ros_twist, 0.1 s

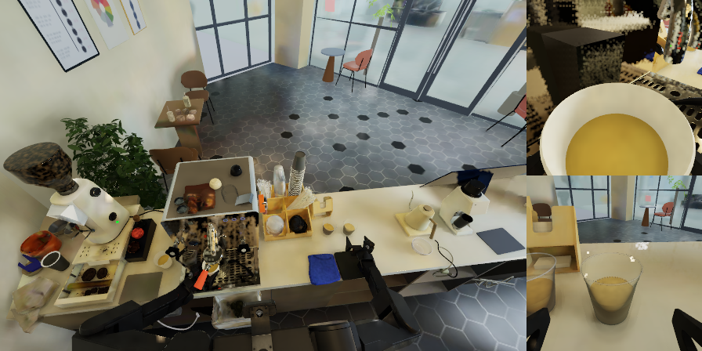R 487 -567 88, 99 -8 -7, -8 -100 0, 98. L 384 228 156, 70 -69 -14, -70 -71 -1, 76. Camera -54 -18 1222, 70 -5 -72, -10 -99 -3

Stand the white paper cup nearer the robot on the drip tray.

right_twist: {linear: {x: 0.000, y: 0.000, z: 0.000}, angular: {x: 0.00, y: 0.00, z: 0.00}}
right_gripper: {position: 0.100}
left_twist: {linear: {x: -0.002, y: 0.000, z: -0.021}, angular: {x: 0.00, y: 0.00, z: 0.00}}
left_gripper: {position: 0.076}
